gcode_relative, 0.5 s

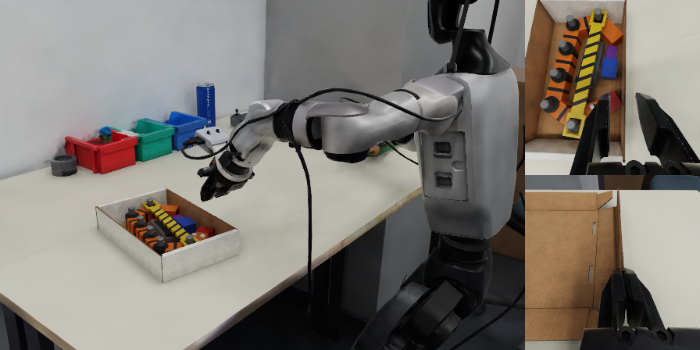R 307 -354 36, 0 -81 -59, -100 -1 2, 2. L 326 305 93, 65 -13 -75, -19 -98 0, 26. Camera -319 966 478, 58 -73 -35, -78 -62 0

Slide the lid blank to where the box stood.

T1 G91 G1 X0.6 Y1.4 Z0.1 A0.1 B-0.2 C0.7 S0.0
